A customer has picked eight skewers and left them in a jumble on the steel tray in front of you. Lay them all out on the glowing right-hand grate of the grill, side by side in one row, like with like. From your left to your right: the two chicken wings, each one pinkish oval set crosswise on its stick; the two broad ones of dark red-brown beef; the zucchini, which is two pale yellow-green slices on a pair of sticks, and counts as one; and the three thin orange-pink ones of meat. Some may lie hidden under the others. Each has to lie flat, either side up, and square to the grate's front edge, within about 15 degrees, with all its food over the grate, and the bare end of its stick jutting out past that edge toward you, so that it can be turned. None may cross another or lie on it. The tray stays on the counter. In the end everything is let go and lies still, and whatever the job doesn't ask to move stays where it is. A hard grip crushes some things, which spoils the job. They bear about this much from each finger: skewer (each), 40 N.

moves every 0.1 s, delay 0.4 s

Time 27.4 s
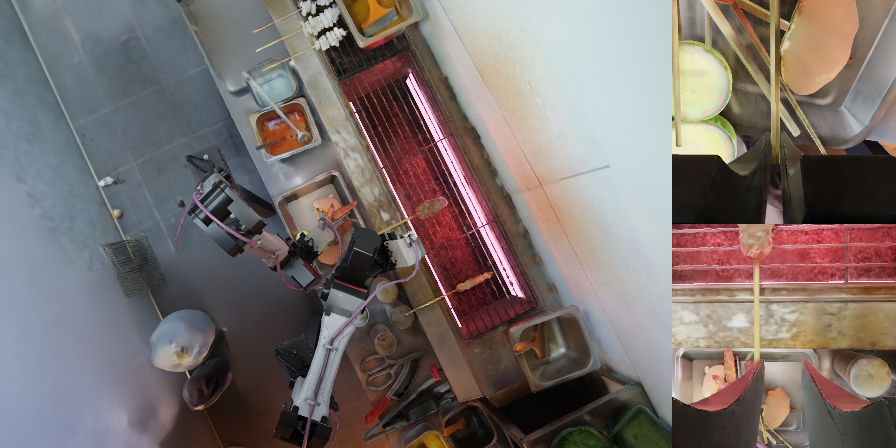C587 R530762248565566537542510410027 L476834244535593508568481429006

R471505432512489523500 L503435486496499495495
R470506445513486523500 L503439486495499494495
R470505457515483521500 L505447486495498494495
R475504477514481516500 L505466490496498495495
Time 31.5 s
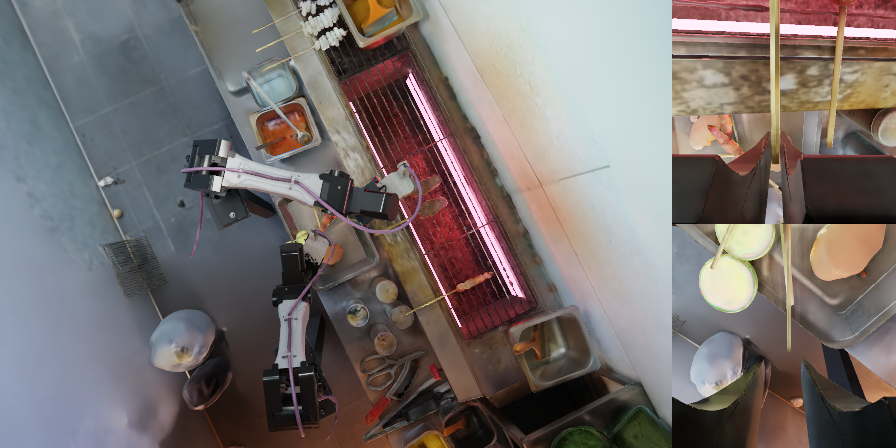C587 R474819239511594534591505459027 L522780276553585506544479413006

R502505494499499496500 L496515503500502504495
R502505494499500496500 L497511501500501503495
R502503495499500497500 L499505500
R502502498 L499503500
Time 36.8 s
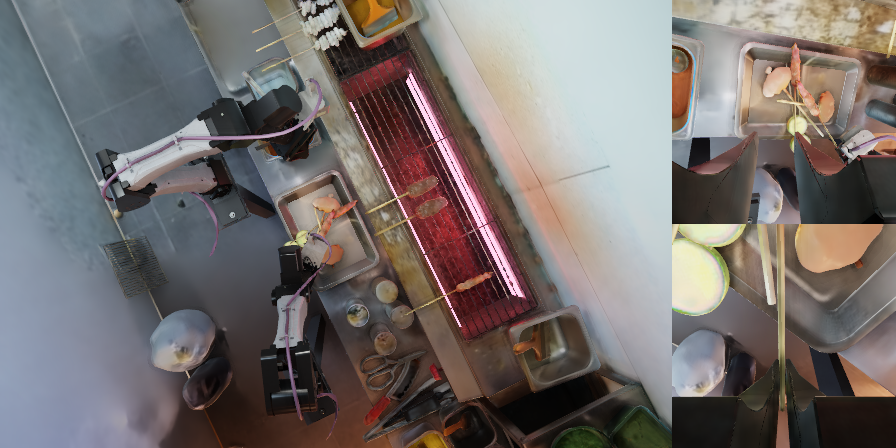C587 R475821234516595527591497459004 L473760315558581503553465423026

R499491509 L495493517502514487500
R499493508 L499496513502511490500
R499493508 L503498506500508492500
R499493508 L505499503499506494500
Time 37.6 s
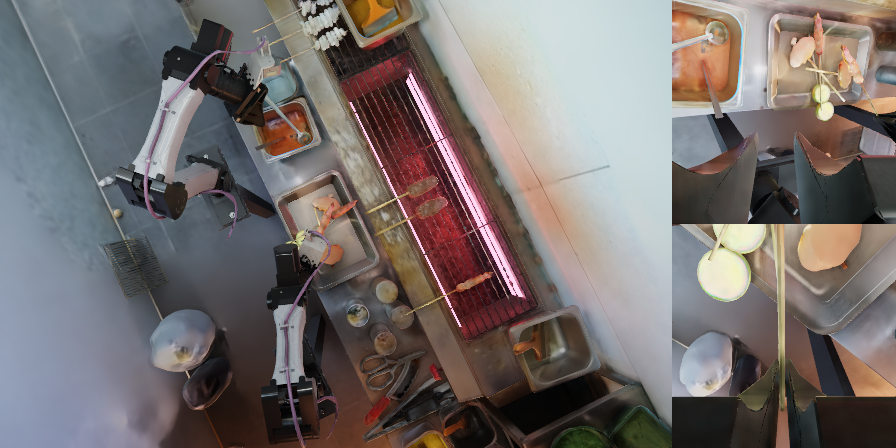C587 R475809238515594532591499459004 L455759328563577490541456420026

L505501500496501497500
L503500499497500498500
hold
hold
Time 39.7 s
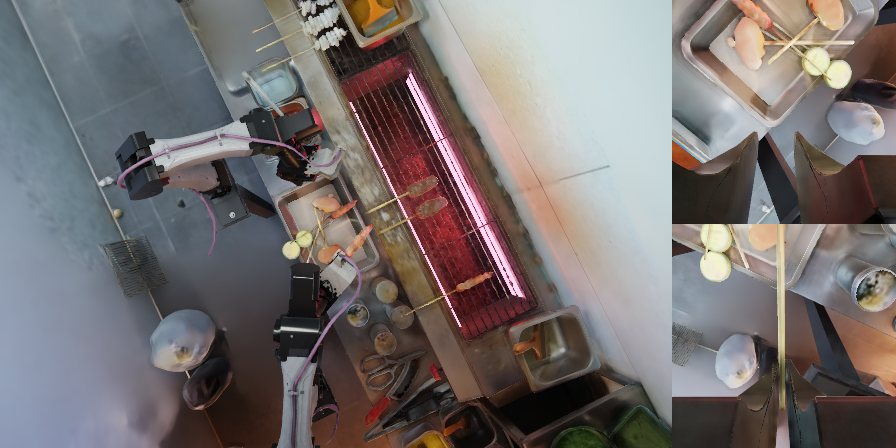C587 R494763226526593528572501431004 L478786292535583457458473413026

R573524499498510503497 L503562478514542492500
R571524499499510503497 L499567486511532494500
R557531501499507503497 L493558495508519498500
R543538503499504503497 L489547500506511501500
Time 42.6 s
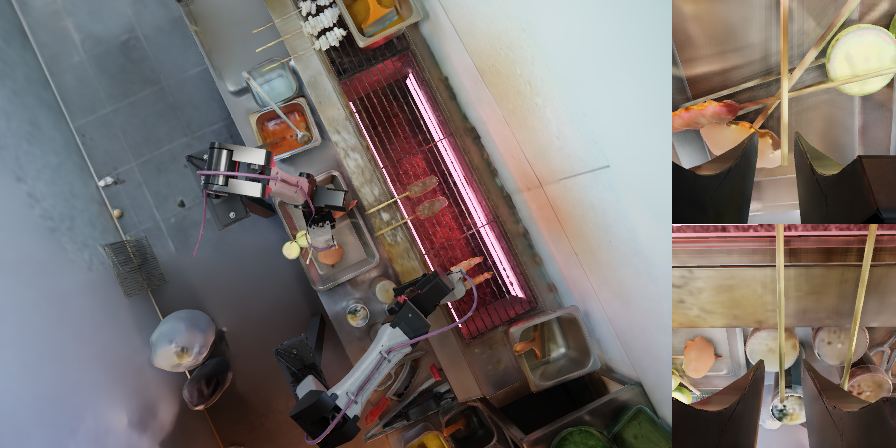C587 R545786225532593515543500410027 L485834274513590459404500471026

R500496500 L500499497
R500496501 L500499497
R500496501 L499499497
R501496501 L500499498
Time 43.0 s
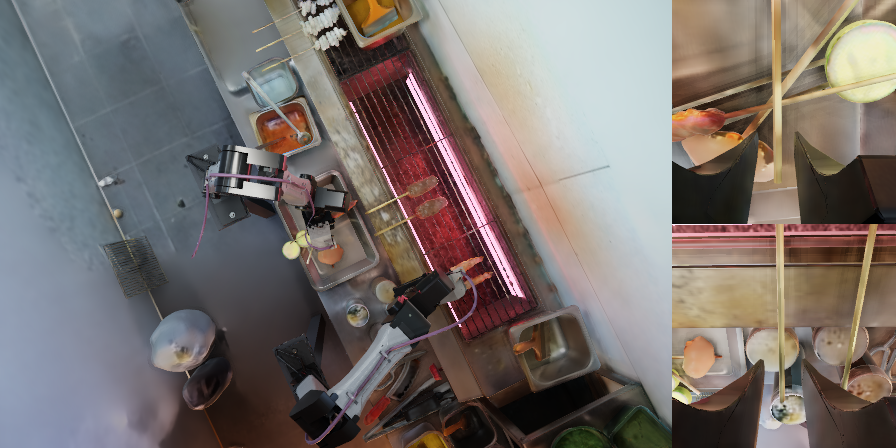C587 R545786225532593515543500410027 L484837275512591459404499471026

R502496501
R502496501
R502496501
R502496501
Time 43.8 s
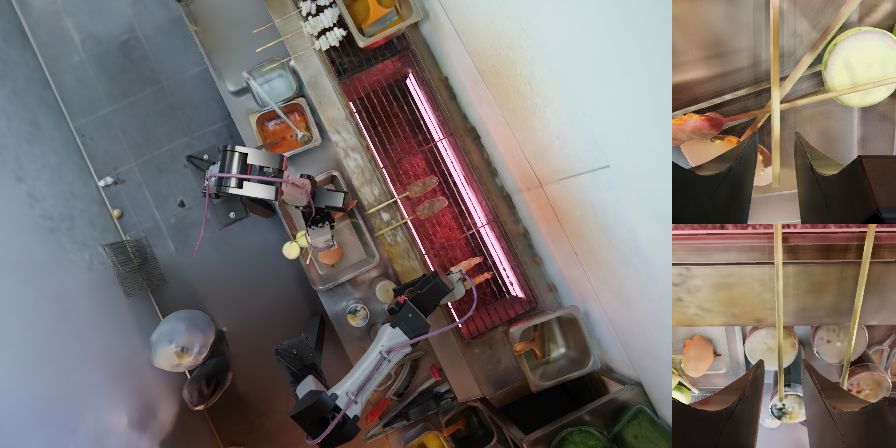C587 R544786224532594515543500410027 L484836274511590457405498470026

hold
hold
hold
R498488499 L501499500501500499489
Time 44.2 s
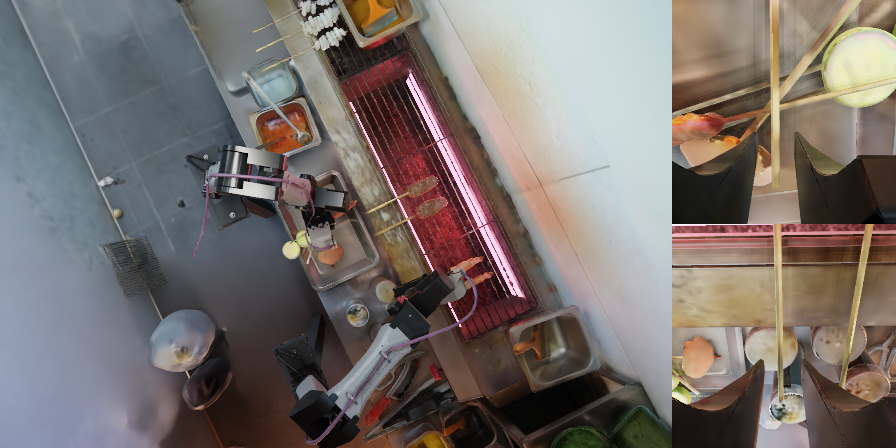C587 R545785225533593515543500410027 L484837274511590457405498470026

R496477498 L501499500501500499489
R487462494503500500500 L501500501501499499486
R479454489505500499500 L501500501501499499492
R468460474510500500500 L501500501501500499487
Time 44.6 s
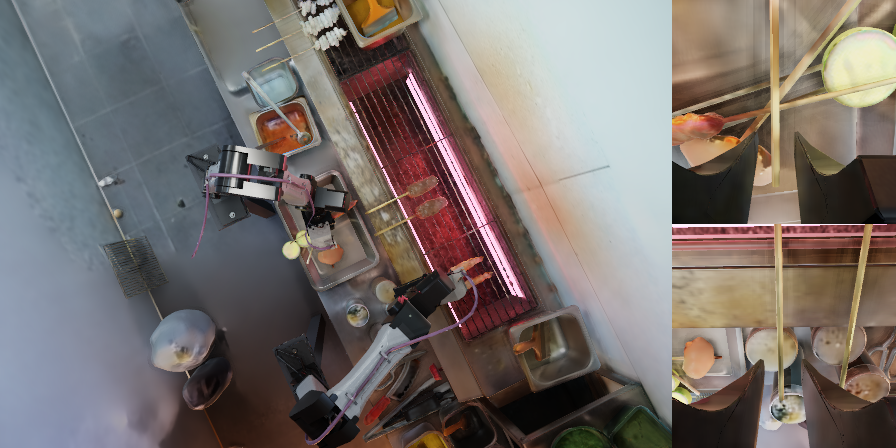C587 R545785224532593515543499410027 L484837274511590457405498470024

R462469463514501500500 L501499501501500499492
R455481452521501504500 L500494501
R455491447526500508500 L500488501
R459496458530498509500 L501473501
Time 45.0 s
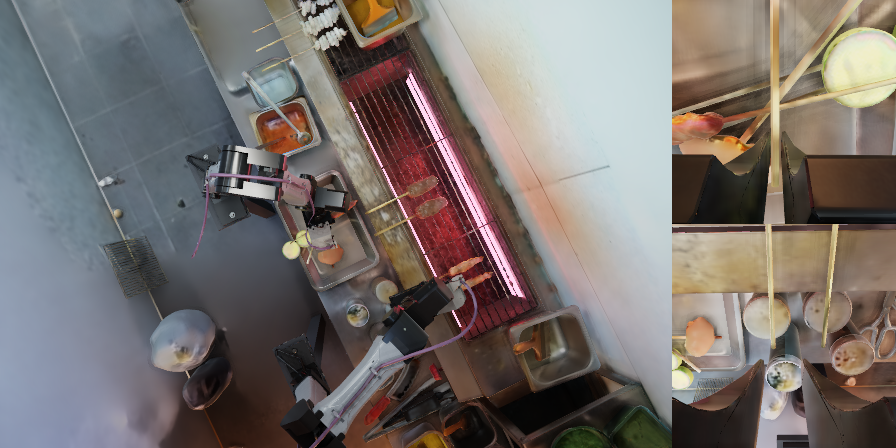C587 R540772220533593516543500409027 L484837274511590457405498470006

R462497473531495509500 L503460500
R469500489527492509500 L508445497499500496497
R476500499523491507500 L514436496498500495497
R484504507515490506500 L517439495498500493497
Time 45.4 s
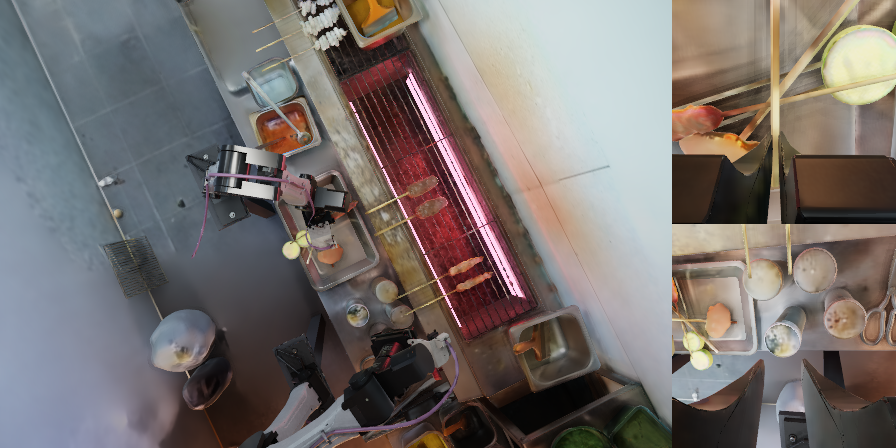C587 R529760201540585534535521409027 L483835274510590458405497469004

R489505509510491505500 L517446495498501493497
R492506509506493504500 L512466496498501495497
R494508506504495505500 L510480497498501496497
R495509505504497505500 L508489497498501497497
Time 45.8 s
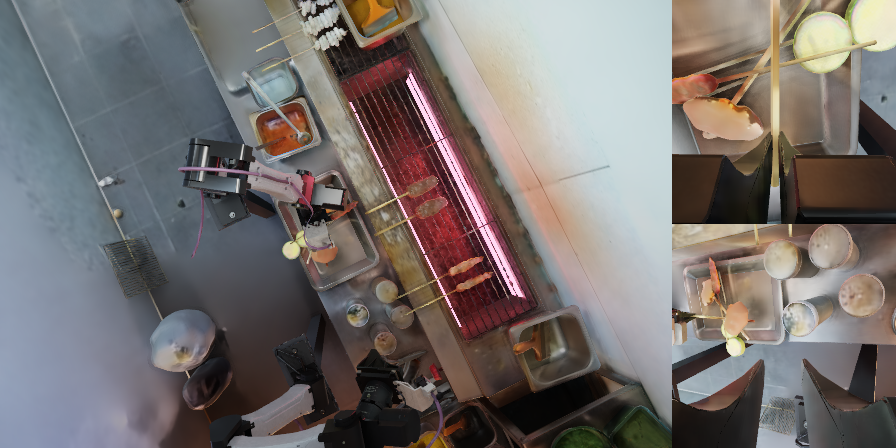C587 R521757193538575555533544417027 L481818275509591459405495469004

R496509504503497505500 L507490497498501497497
R497508503502498504500 L508490497498501497497
R499505502501499503500 L508490497498501497497
R499504501 L507491497498501497497
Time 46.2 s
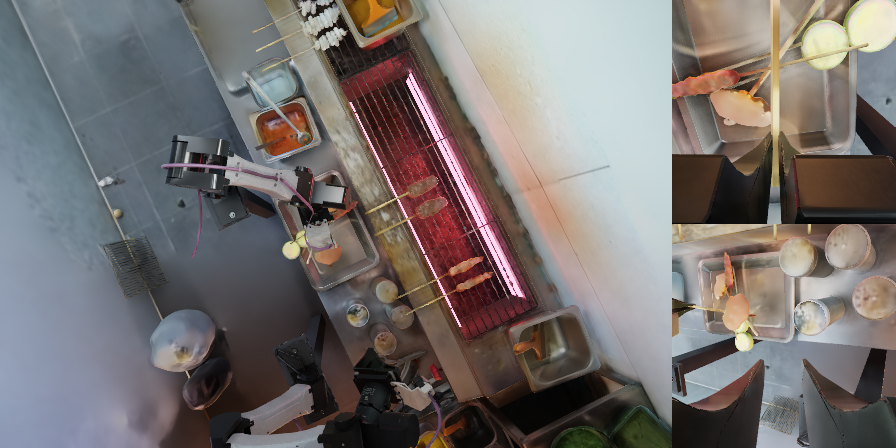C587 R520756194536573558537546419027 L482812275510591459405496469004

L504494497
L502496497
L501498498
hold
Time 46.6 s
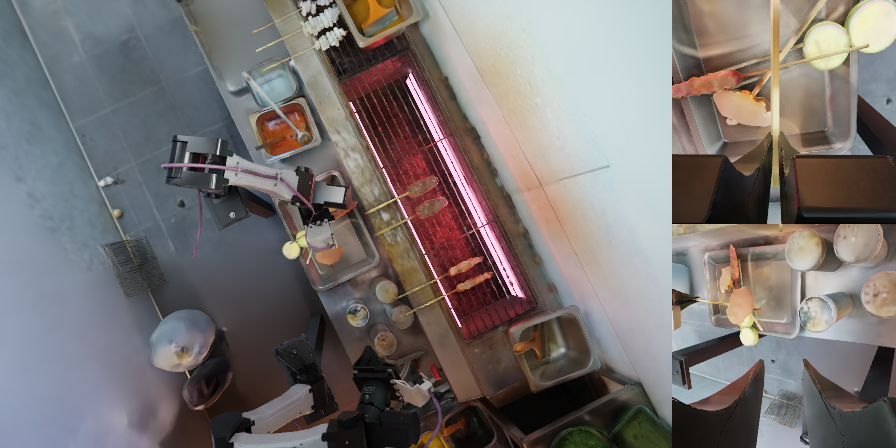C587 R519758195532573561537550421027 L484810274511590459405497469004

hold
hold
hold
L498489502500496500497
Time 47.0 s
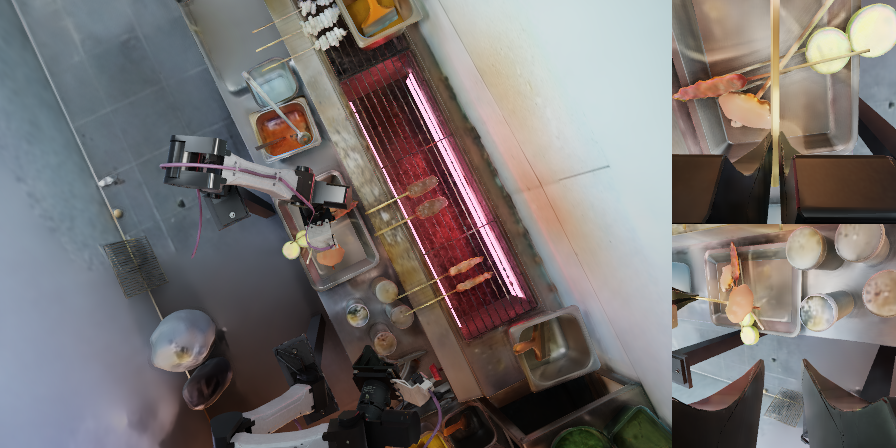C587 R519758195532573561537550421027 L484809274512590458405498469004

L497478505500493499497
R496506508 L498458508499486498497
R490512516498499500500 L498445512499481498497
R479522529496500500500 L499434516499474498497
R473529537495501500500 L499429519499471499497
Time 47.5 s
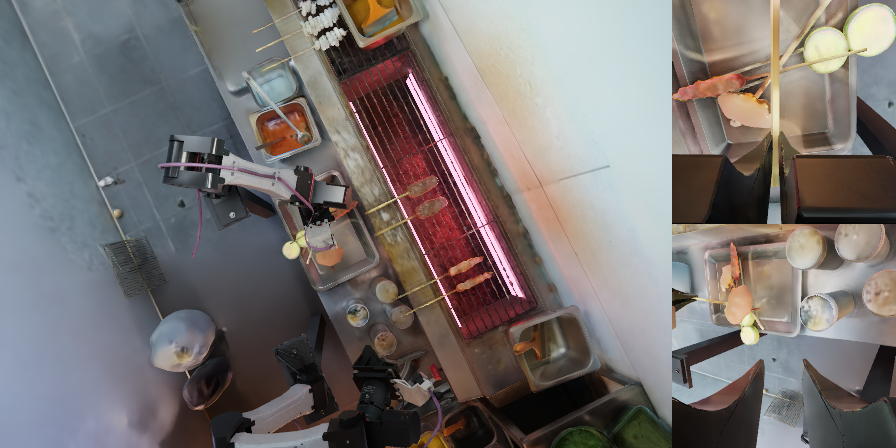C587 R519758195531573561537550421027 L483806274511590457405497469004

R469537542493505502494 L501430526499464499497
R471541543491509503494 L505433532498459499497
R474542544489512501494 L511450540498454499497
R479542545488513500500 L516464544498451499497
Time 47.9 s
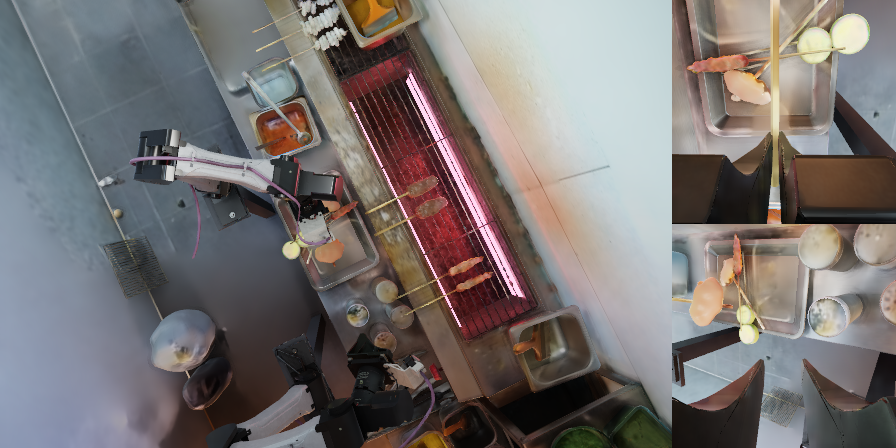C587 R514763203529572563545548424027 L480788276519589458410499456004

R482543546486512498500 L518486549498450501497
R484542548486510496500 L521499552498449502497
R485538552486508494500 L526511555499448501497
R486528560487505493500 L529519556499448500497
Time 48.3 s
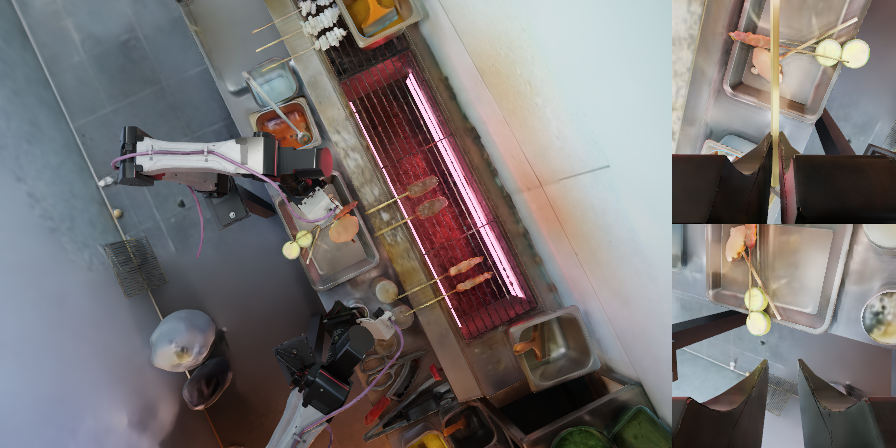C587 R500776221521578559550543425020 L482765285539585466433501426004

R487520569489503492500 L528527557499448501497
R486521572489501491500 L524535558498448503497
R486527565488500492500 L517547550498455505497
R486532560488499492500 L512554542499463506497
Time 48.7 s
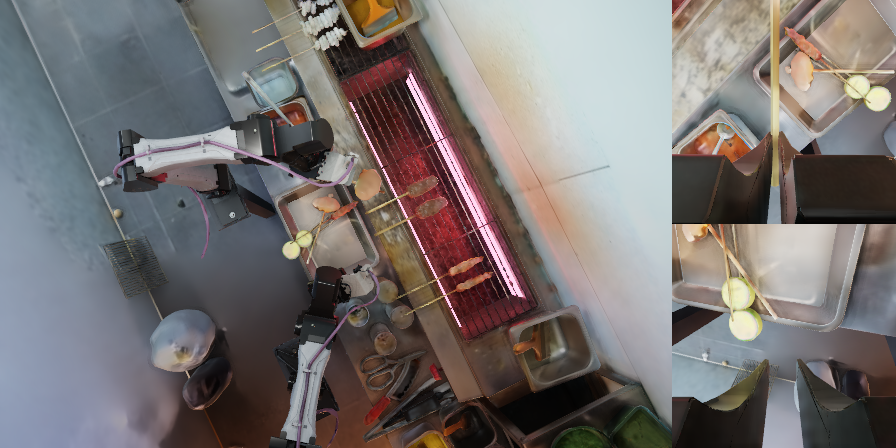C587 R490796236521590538549524416020 L490761300555582486474501403004

R492537545493500493500 L504555528499475506497
R496541532498500494500 L500553520500483506497
R501533516500501495500 L495544514500488506497
R503524512502501496500 L492537511501491506497
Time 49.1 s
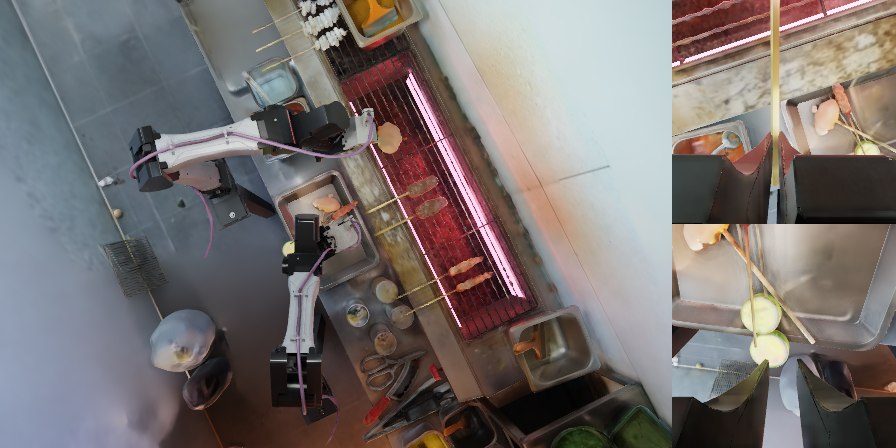C587 R483808256524595521552506415020 L501767314560580509517499401004

R502509511503501496500 L492528510501492505497
R502502508502500496500 L492522509501493505497
R503500505501500496500 L493519509501493505497
R502499505501500496500 L493519509501494505497
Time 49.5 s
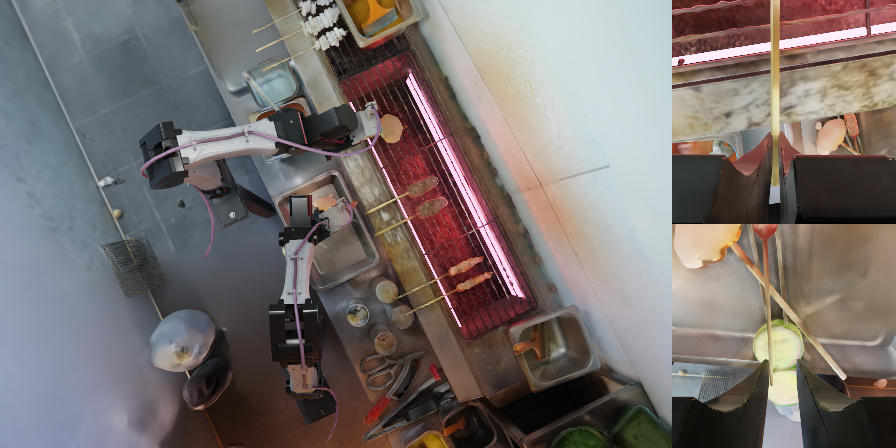C587 R481824264526595515553499415020 L504779318557581515529498404004

R502499505501500496500 L493519509501494505497
R502499505501500496500 L493518509501494505497
R502498506502500497500 L493515508501495504497
R502497506 L496508506501496502497
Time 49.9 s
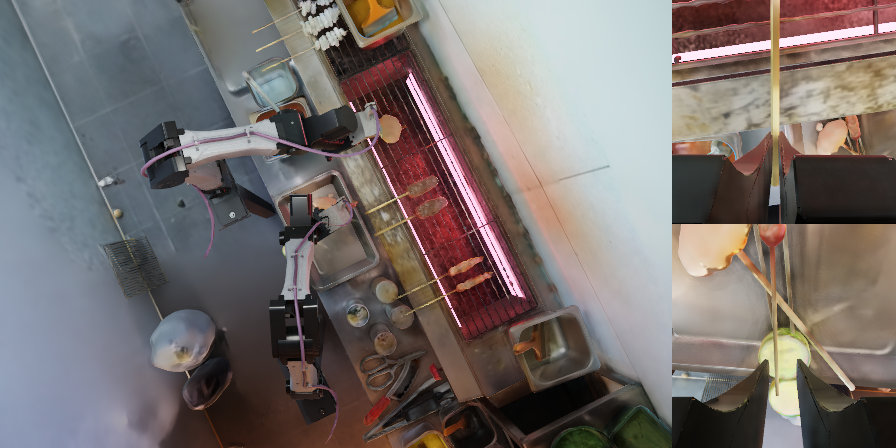C587 R481825265526595516553499415020 L504780318557581516530498405004

R501497506 L497505504501497501497
R500497504 L496505502
R500498503 L496504501
L497503501
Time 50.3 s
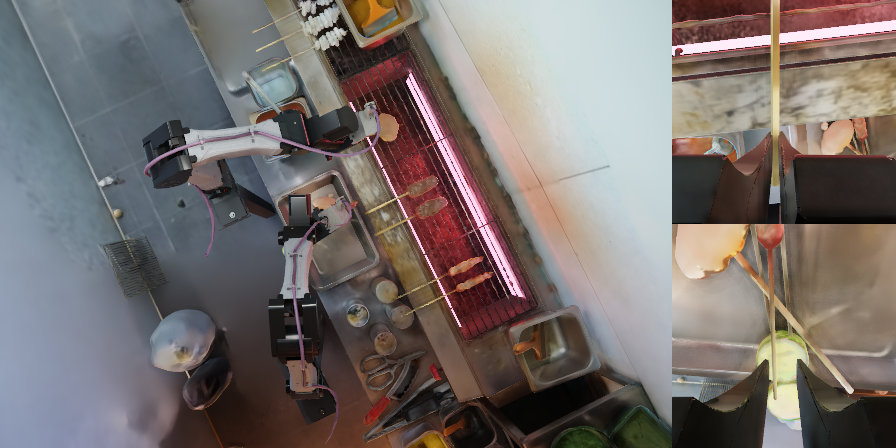C587 R482825265529594516553498415020 L503783320554582518533499406004

L498502500
L498502500
L498501500
L499501499
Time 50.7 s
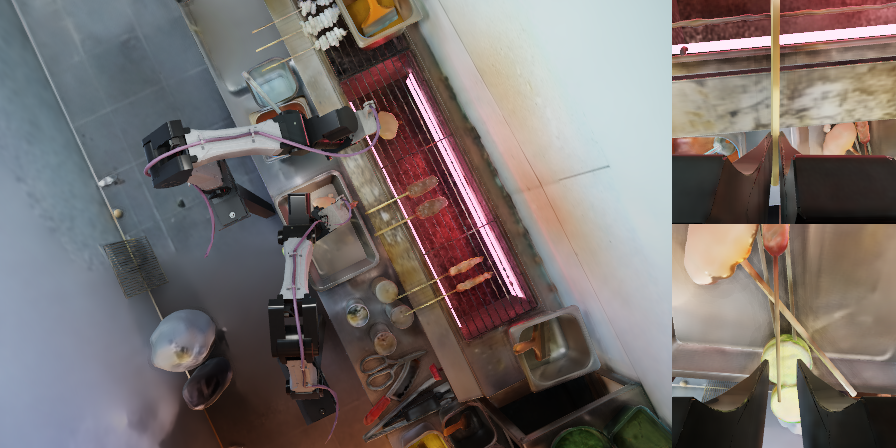C587 R482825266530594517553499415020 L503784320554582520535500406004

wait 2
R499509502 L500500499499501501514
R498518504499500501500 L500499499499501501509
R498527502 L501497499500501500521
R498531498 L504493499500501498513
R498526497 L504493499500501498509
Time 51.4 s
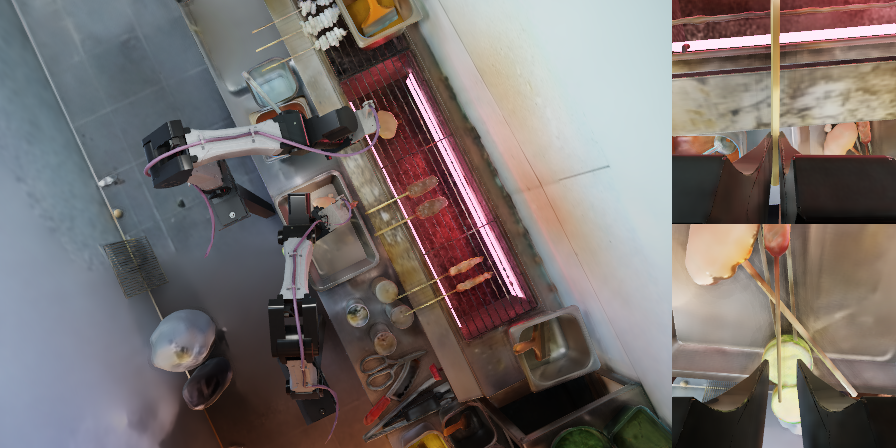C587 R482825266530594518553499415020 L502784321553582520535500406004

R499521496 L505493499
R499514494 L505493499
R499510493 L505493499
R499507493 L505493499
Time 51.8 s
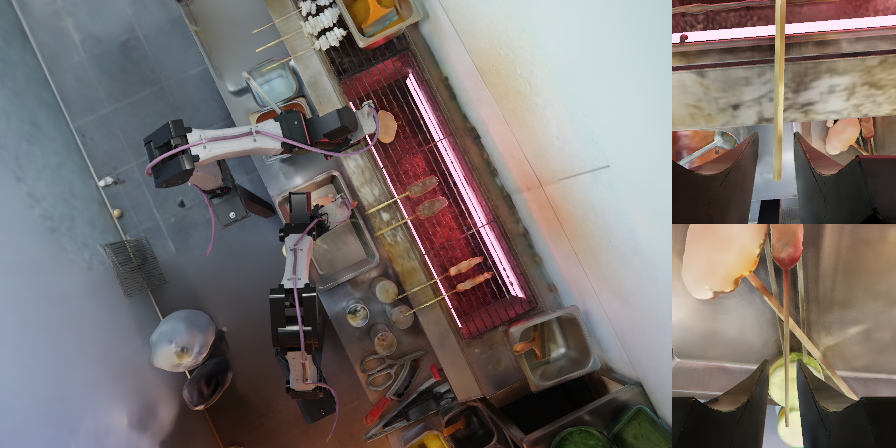C587 R482833268530594518553500415020 L501786321551584520536500407026

R499506493 L505493499
R499506493 L505493499
R498506493 L505493499
R499506493 L504495499
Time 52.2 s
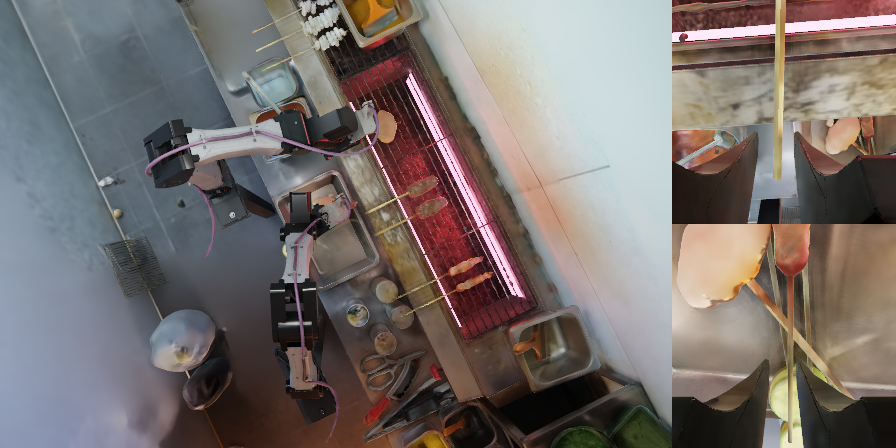C587 R482835269530594518553500415020 L501786321551584520536500407026

R499505494 L502497499
R499504495 L501498499
R499503496
R500501497
hold
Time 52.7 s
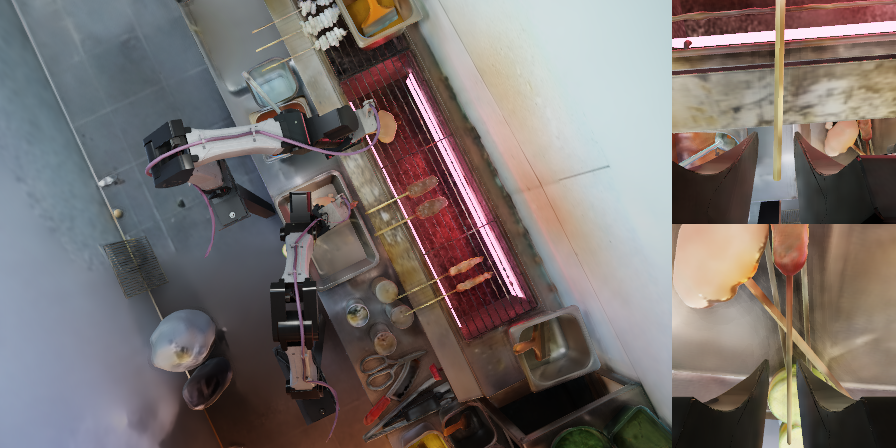C587 R482836268529594518553499415020 L502784321552583520536500407026

hold
hold
hold
R500499500500501500494 L497486499
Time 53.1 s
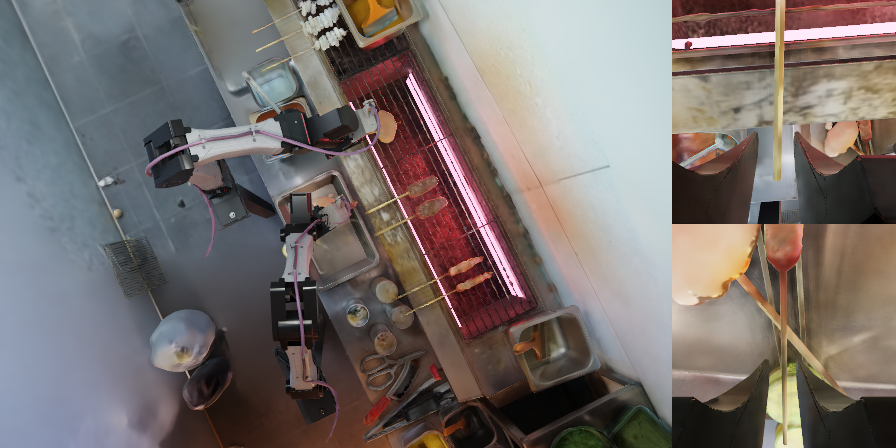C587 R481837267529594517553499415020 L502784321552583520536500407026

R500499500500501500494 L495473497
R500499500500500500492 L482456495498500497500
R500499500500500500495 L471446494495499494500
R500499500500500500489 L451454502487498492500
R500499500500500500492 L439466514481496490500
R499492500 L431479518476497490500
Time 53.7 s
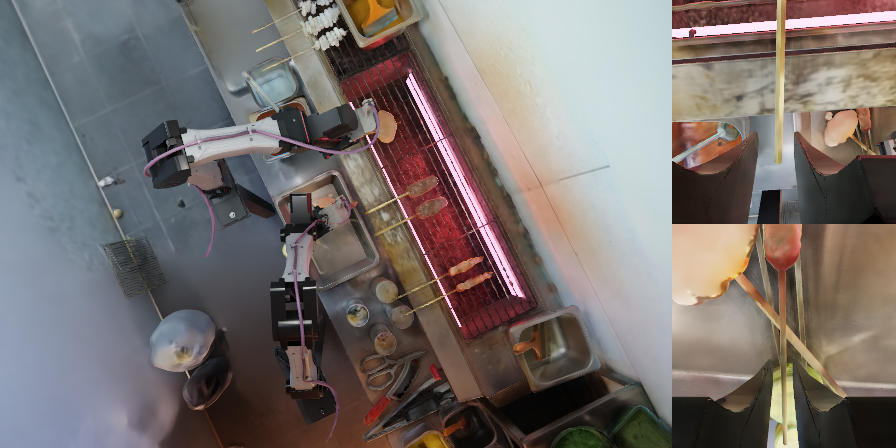C587 R481837267529594516553499415013 L499780320549585519536500407026

R498486499 L432487513474502489500
R488475497 L445491507476506488500
R477464494 L460488506481509484500
R474445497504500500497 L480487507490511484500
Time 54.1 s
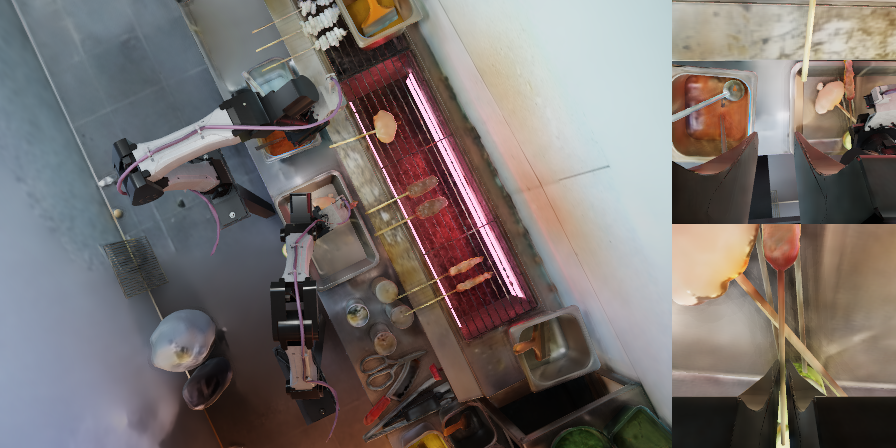C587 R481837267529594516553499415004 L476763325554583512546482413026

R477430502506500500497 L490491508496511486500
R485429507508502500497 L499494505500509489500
R489434514510502500497 L502497504501507492500
R493454517509501499497 L504499501501504495500
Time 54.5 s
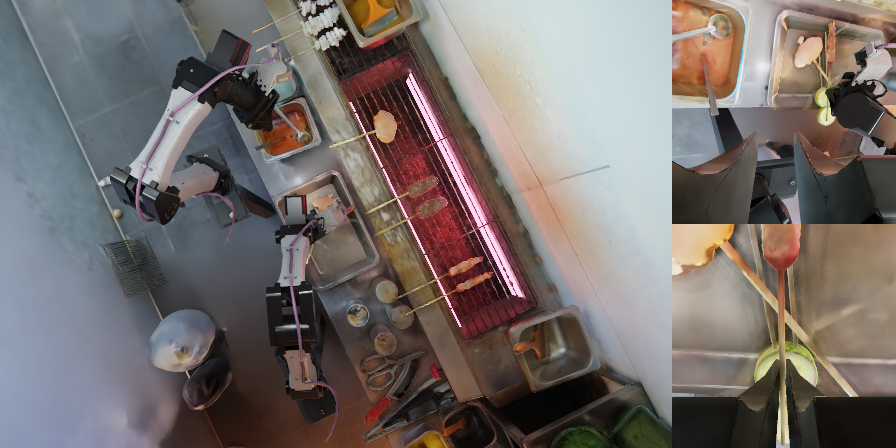C587 R476830261529595511554494416004 L456761327559580491549456425026

R496471515508501499497 L503500501500503497500
R499482513506501499497 L502501500499501498500
R501485511505501499497 L502501500
R501484511505500499497
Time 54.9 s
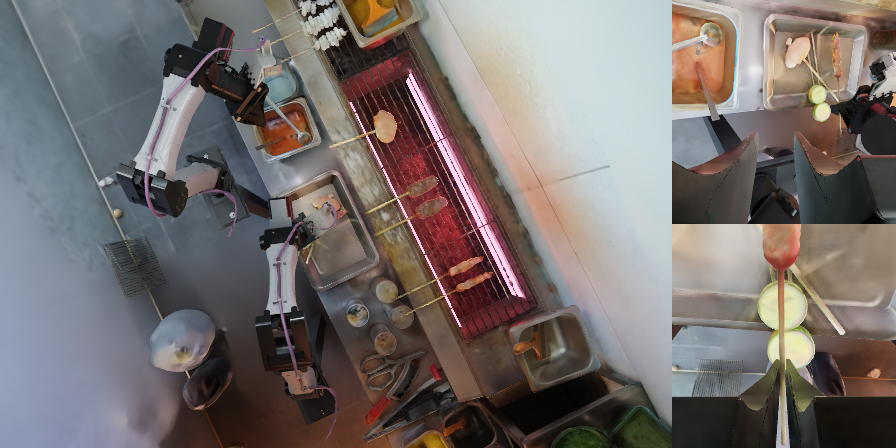C587 R472815260528595512553495416004 L455759328564576488541454421026

R501484512506500499497
R501486510505500499497
R501489507504500499497
R500493505
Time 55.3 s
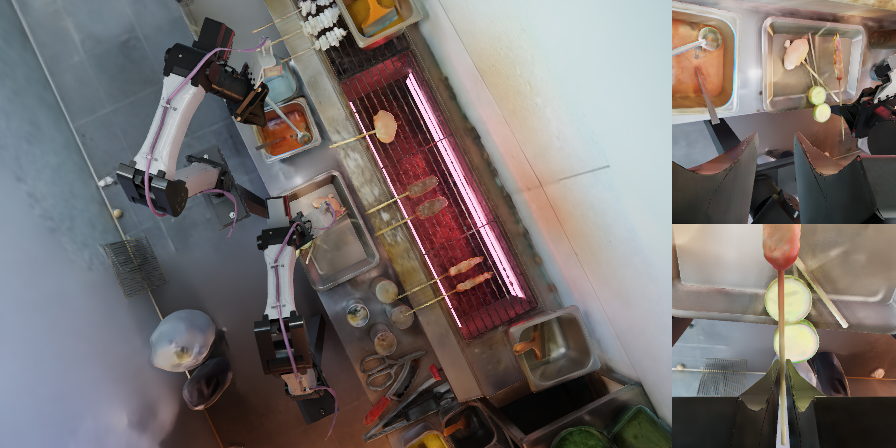C587 R471813261528595513553496415004 L456759328565575487538453421026

R500498502
hold
hold
hold
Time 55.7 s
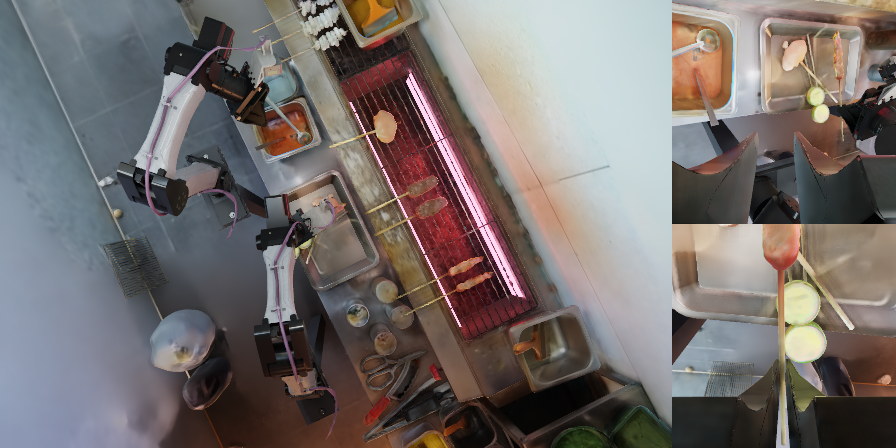C587 R471809263529594517553499415004 L456759328565574487538452421026

R500488494
R501475488
R502452481501501500497 L502508490
R503438476502502500497 L505514481500498502500
R506429474503503500497 L511523464502496503500
R509426474504503500497 L514528451503493505500
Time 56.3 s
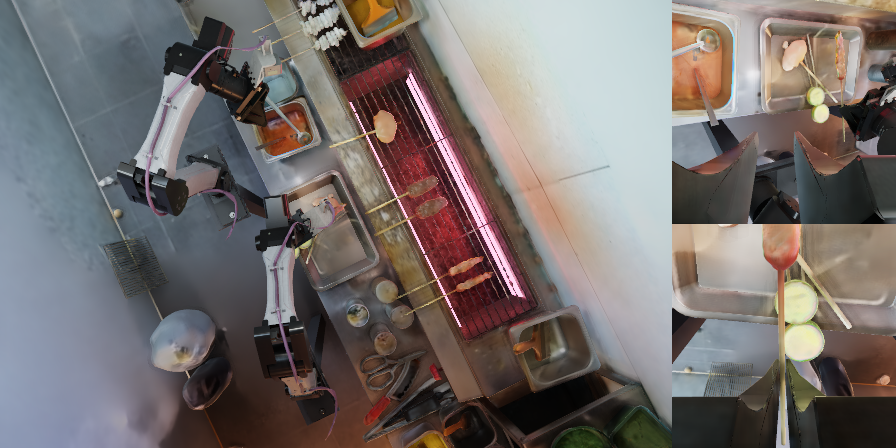C587 R472806261529594515553497415004 L456759328565574487538452421026

R527434475504503500497 L514535441500489507500
R544444477503504500497 L513540440498484509500
R566464480501504499497 L512543441497478512500
R577481484 L512544445499473514500
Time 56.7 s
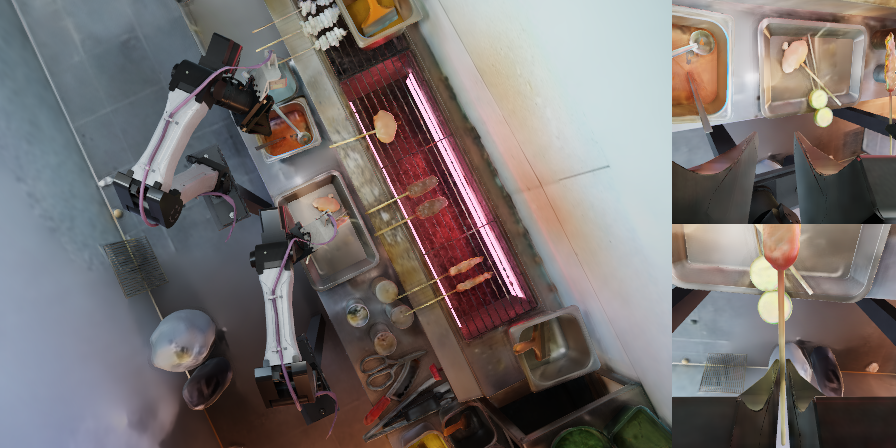C587 R473782250530594515551497414004 L460766319566575489535457417026

R581498487497498500497 L513544451502466515500
R581506490496496501497 L516544457505460514500
R580510493497494502497 L520542461508456514500
R581514495496494503497 L524540461510454512500
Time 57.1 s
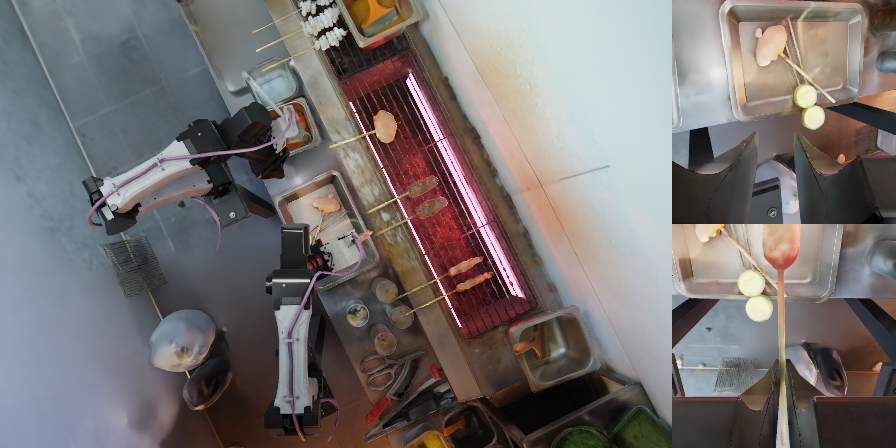C587 R488766244532593517544502410004 L465777297562578489534461415026

R580518496495493503497 L530532455510455509500
R580520497496493504497 L537524446508456505500
R568528499497493504497 L536525444504459504500
R557535502498494504497 L532531445502462504500
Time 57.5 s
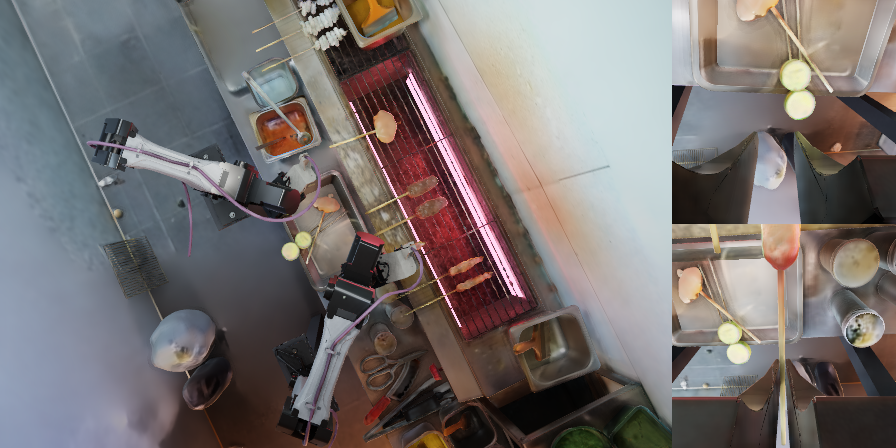C587 R518764240535592516539502408004 L466794276539592503558478421026

R533544503498493504497 L523538459500471501500
R518547505498494504497 L516544470498480499500
R504543501498495505497 L509537483499488497500
R498542496496496507497 L507529489500494497500
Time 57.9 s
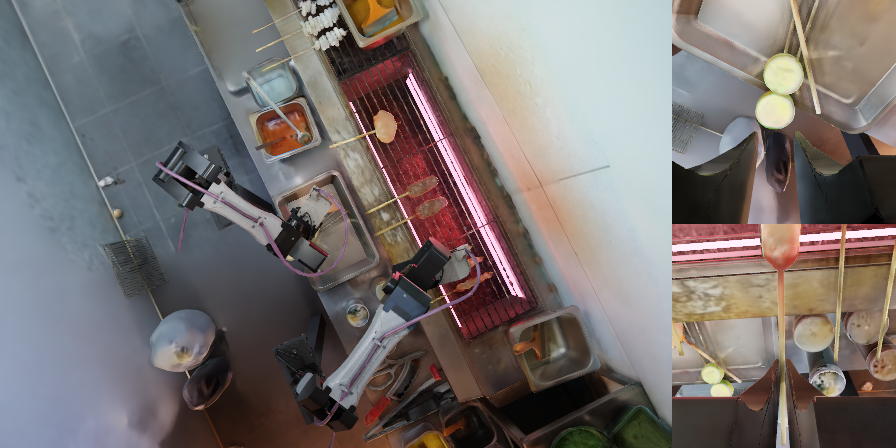C587 R544769239536592514538500407004 L473807259515596525584501446026

R496535494496497507497 L505515493500497496500
R497528495497498507497 L503507496501498497500
R498523495497499506497 L501502498501499497500
R498522496497499506497 L500502499502500497500
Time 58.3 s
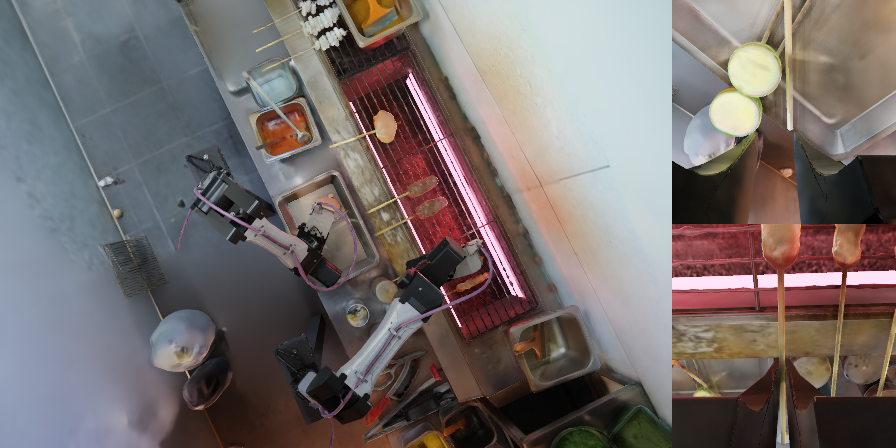C587 R551777241537591517541500409004 L477822252506596527593504465026

R498522496497499506497 L500502499502500497500
R498522495497499506497 L500502499502500497500
R498519496497499505497 L501502500502500498500
R498512497499499503497 L501501502
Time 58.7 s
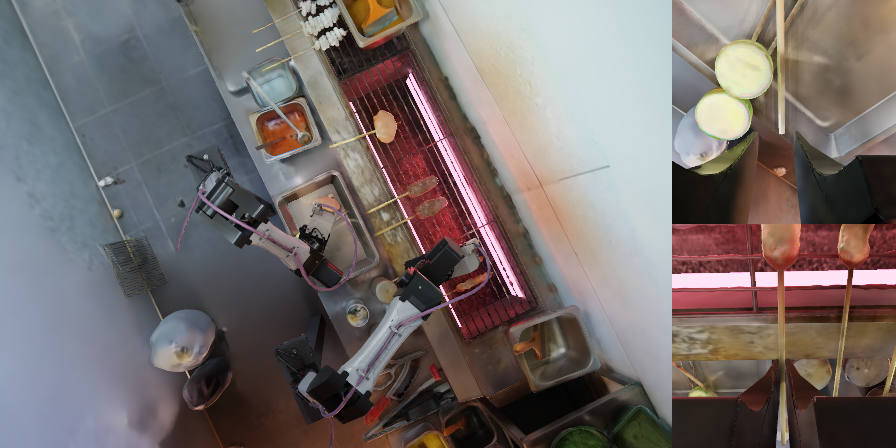C587 R551779241536592517542500409004 L478823251506596526594503466026

R499504500 L501501503
R499502499 L501501502
R498501499
R498500499
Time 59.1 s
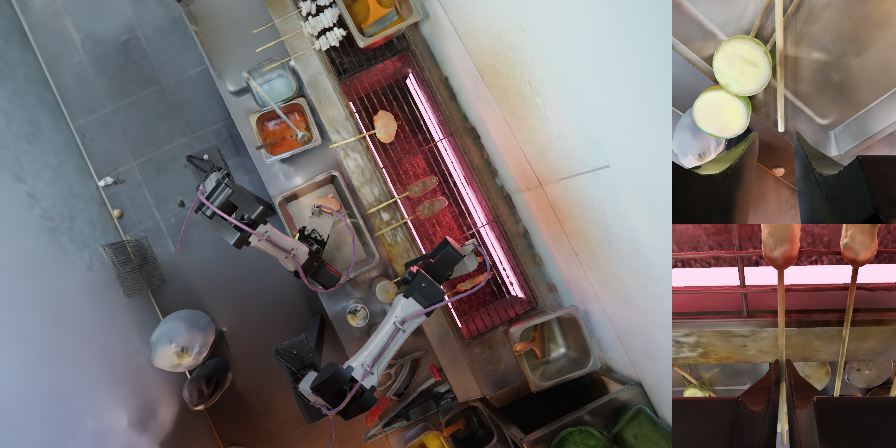C587 R551783240532594514542499409004 L477824250507596526594502466026

hold
hold
hold
R499499499500500501514 L500511497
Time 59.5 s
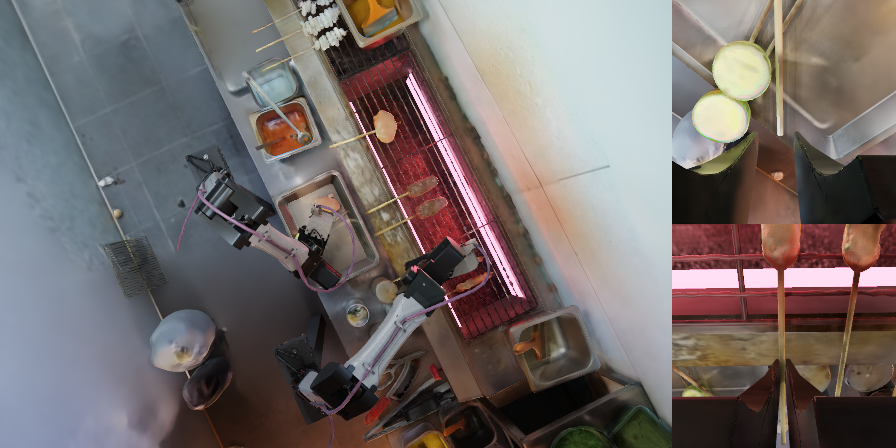C587 R551784240532594515542500409004 L478824251508596528594502466026

R499499499500500500509 L500521495500499500500
R500498500500500500522 L497529496
R502496501500500499513 L496531499
R502495501500500499509 L497526500
R503494502 L497521501
R504494503 L498511501
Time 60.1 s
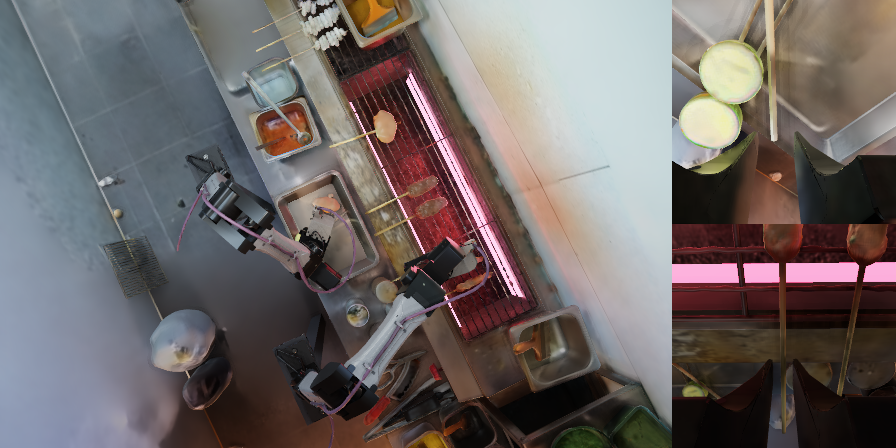C587 R550785240530594515543500410016 L478828249509596527594501466026

R504494503 L499505501
R504495503
R503498501
R502499500
